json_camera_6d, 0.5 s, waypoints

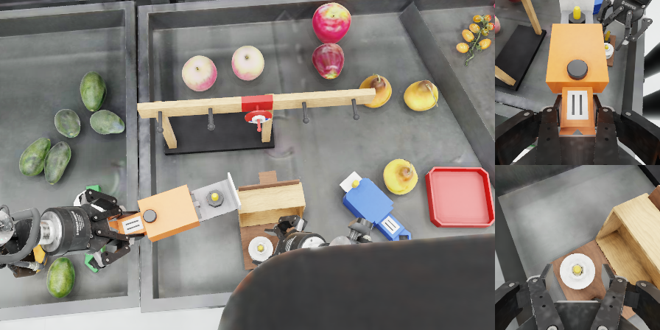R 33 172 984, -52 8 85, 36 -88 30, 66. L -208 111 862, 60 5 80, 33 89 -31, 39. Camera 1053, 0 -33 -94
{"right": {"position": [0.033, 0.172, 0.984], "rotation": [-0.774, -0.468, -0.427, 0.365, -0.880, 0.304], "gripper": 0.066}, "left": {"position": [-0.208, 0.111, 0.862], "rotation": [0.727, -0.450, -0.518, 0.334, 0.892, -0.306], "gripper": 0.039}}

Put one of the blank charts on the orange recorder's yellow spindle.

{"right": {"position": [0.032, 0.180, 1.004], "rotation": [-0.775, -0.466, -0.428, 0.362, -0.881, 0.304], "gripper": 0.066}, "left": {"position": [-0.208, 0.111, 0.862], "rotation": [0.727, -0.449, -0.520, 0.334, 0.892, -0.304], "gripper": 0.000}}
